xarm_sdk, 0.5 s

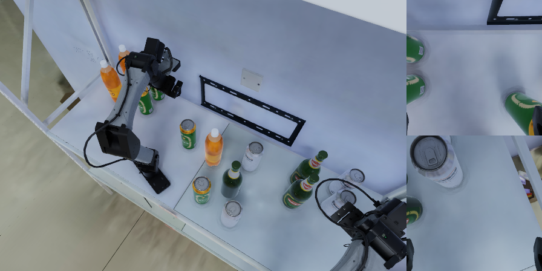R 346 -320 252, 43 -2 -90, -3 -100 1, 98. L 223 451 253, 40 14 -90, 35 -94 1, 98. Camera -83 -144 1029, 31 38 -87, 78 -63 0
right.set_servo_cartesian([346.0, -319.7, 252.2, 179.6, -25.4, -1.3])
right.set_gripper_position(850)
left.set_servo_cartesian([223.4, 450.9, 252.9, 179.6, -25.4, 20.6])
left.set_gripper_position(850)

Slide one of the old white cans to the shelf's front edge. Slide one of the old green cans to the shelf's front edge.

right.set_servo_cartesian([397.0, -289.8, 227.2, 179.5, -23.3, -2.4])
left.set_servo_cartesian([184.3, 519.3, 227.7, 179.7, -24.0, 33.6])
